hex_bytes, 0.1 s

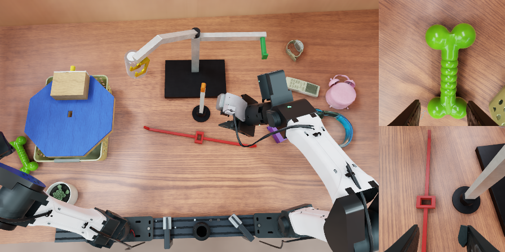R 91 738 268, -69 71 17, 19 -4 98, 40. L -570 802 184, -8 99 14, 84 -1 54, 39. Camera 895, -1 95 32, 100 1 0

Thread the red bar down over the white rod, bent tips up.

79E7CA84E80080080092980080080080080080092F
